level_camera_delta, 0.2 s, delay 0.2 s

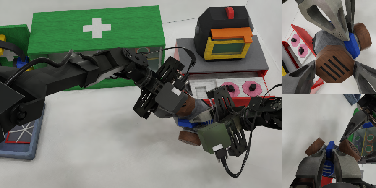R 131 649 345, -58 75 31, -36 -59 72, 13. L 96 635 396, 68 73 -2, -59 53 -61, 56. Camera 826, 0 83 55, 100 0 0

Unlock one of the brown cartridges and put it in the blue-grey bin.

R500500500500500500487 L502501497474471499459
